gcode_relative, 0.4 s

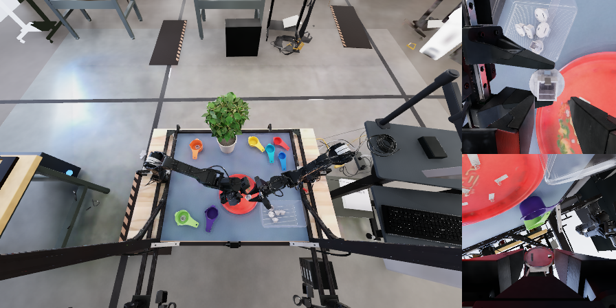R -141 -84 141, -33 87 -38, -90 -16 41, 33. L -132 -48 166, -18 -68 -72, -37 72 -59, 27. Camera -301 19 1035, 43 0 -90, 0 -100 0

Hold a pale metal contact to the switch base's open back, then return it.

T1 G91 G1 X0.0 Y0.0 Z0.0 A0.0 B0.0 C0.0 S0.0
T2 G91 G1 X7.0 Y31.9 Z-34.0 A7.9 B5.7 C9.0 S27.4
